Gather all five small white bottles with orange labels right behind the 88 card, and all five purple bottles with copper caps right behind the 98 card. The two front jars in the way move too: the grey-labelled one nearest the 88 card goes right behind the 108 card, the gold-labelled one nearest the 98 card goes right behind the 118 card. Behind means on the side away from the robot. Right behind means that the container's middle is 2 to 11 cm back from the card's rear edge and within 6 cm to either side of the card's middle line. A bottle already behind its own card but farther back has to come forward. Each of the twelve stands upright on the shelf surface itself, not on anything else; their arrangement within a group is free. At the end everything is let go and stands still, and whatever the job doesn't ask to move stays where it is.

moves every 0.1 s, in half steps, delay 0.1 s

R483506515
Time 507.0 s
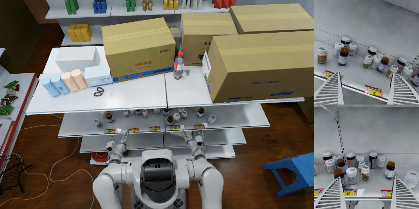C557 R559782378495536593600500506119e547733216 L430785371495537593593469517119e454733210

R464512530
R456514540500490500490
R454512544502480500490
R450510545502474500477
R450510545502474500482
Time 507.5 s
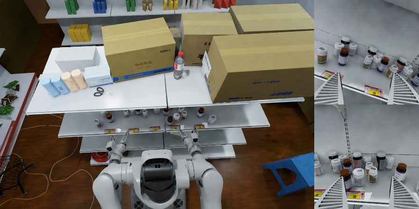C557 R550785385487536592599500514103e551744222 L430785371495537593593469517119e454733210

R450510545502472500473
R450512545502470500483
R451510545502472500476
R452508543502472500485
R472504529502484500493
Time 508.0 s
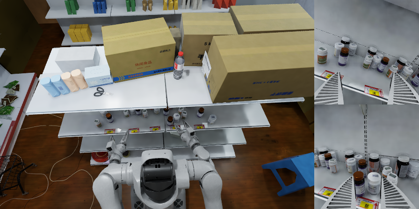C557 R537789396464536586592501538057e562760236 L430785371495537593593469517119e454733210

R477504527502488500500
R471506526500486500500
R469506526500486500500
R479502517502490500500
R483504513502494500500
